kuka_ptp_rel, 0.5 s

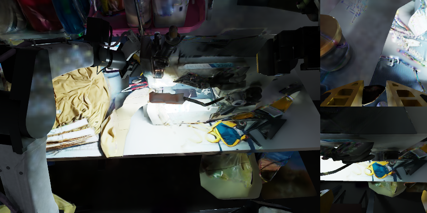R joints -12 77 98 -83 -6 -11, 277 -271 396, 48 0 -88, 1 -100 0, 94. L joints -10 129 91 -15 45 46, 505 22 157, 31 -77 -57, -94 -34 -5, 23. Camera 49 -2 649, 49 -5 -87, -6 -100 3

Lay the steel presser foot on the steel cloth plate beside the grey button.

L: PTP_REL {A1 -0.14, A2 1.01, A3 -0.38, A4 1.57, A5 -0.09, A6 -0.37}
L: GRIP(18.1)
